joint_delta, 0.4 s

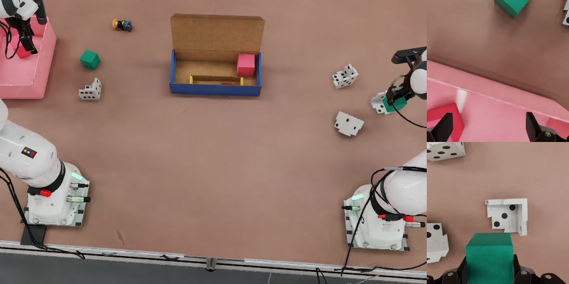R joints 38 -26 -57 -162 -34 141 -4, 347 -601 127, 0 0 -100, 27 -96 0, 51. L joints -21 7 38 -135 0 139 84, 472 692 138, -5 4 -100, -92 -39 3, 84. Camera -302 3 1166, 39 1 -92, 7 -100 2

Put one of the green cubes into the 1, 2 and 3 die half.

R500500500500498499501460 L616703461709411458463500
